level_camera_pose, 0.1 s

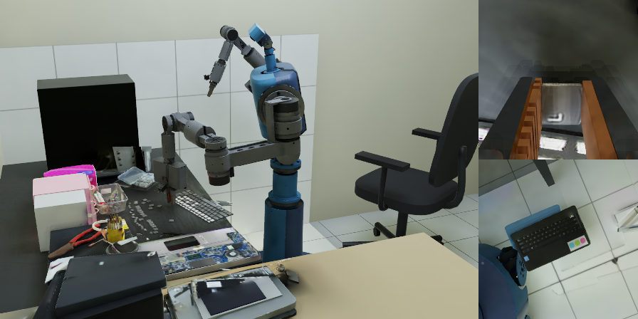R -139 560 2464, -36 93 -7, 5 9 99, 68. L -247 794 1743, 0 100 1, -76 0 65, 13. Base. Camera 819, 0 34 94, 100 0 0
R465640866464593493505509599068 L438698686500600501424500565013 B500500500

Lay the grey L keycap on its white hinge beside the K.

L441697688500600500434500575009
